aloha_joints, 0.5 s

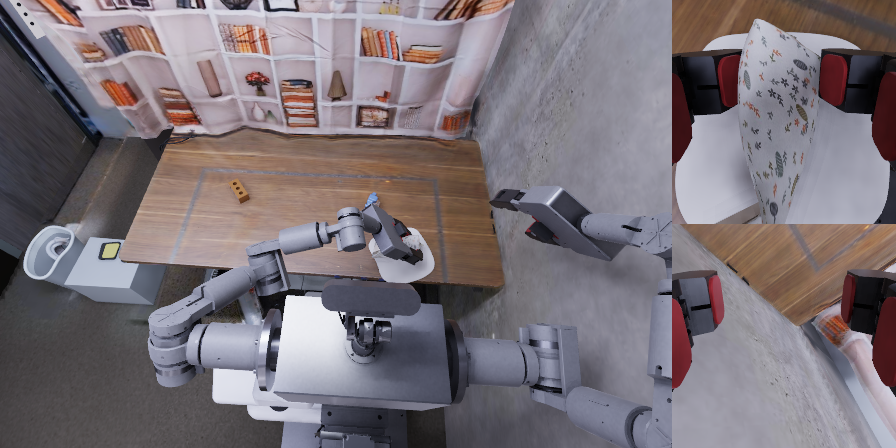R joints 108 85 75 93 -1 69 -159, 385 -415 431, 59 -1 -81, 50 79 35, 106. L joints -139 -116 161 -69 -31 70 -16, 472 -210 60, 23 -56 -80, -93 -37 -1, 45. Camera -141 48 1224, 51 2 -86, 6 -100 1
[-2.422, -2.017, 2.812, -1.205, -0.543, 1.214, -0.272, 0.42, 1.885, 1.479, 1.306, 1.618, -0.019, 1.198, -2.766, 1.00]

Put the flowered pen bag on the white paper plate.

[-2.467, -2.018, 2.859, -1.131, -0.625, 1.133, -0.241, 0.33, 1.889, 1.480, 1.307, 1.627, -0.018, 1.194, -2.765, 1.00]
